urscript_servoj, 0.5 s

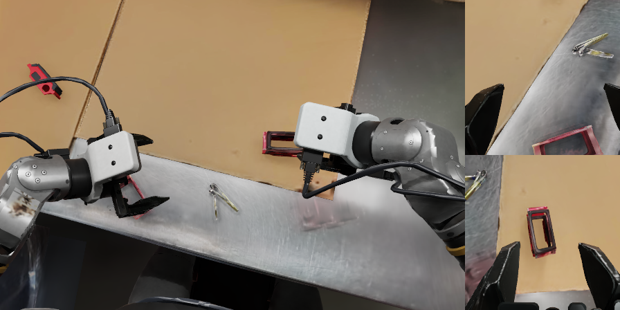R joints -54 -58 46 -16 26 37 52, 291 -60 109, 18 56 -81, 98 -2 20, 49. L joints 12 57 7 -33 -26 37 -51, 212 140 64, 37 -67 -65, -87 -50 2, 81. Camera 103 4 721, 23 5 -97, 21 -98 0
servoj([-0.9460, -1.0111, 0.8007, -0.2725, 0.4559, 0.6373, 0.9057]) # right
rq_move(103) # right
servoj([0.2040, 1.0026, 0.1224, -0.5814, -0.4464, 0.6438, -0.8957]) # left
rq_move(3) # left

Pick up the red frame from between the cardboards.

servoj([-0.6022, -1.0896, 0.5704, -0.2722, 0.5625, 0.2194, 0.7738]) # right
rq_move(100) # right
servoj([0.4228, 0.9462, 0.2585, -0.6422, -0.4370, 0.5790, -0.8607]) # left
rq_move(2) # left
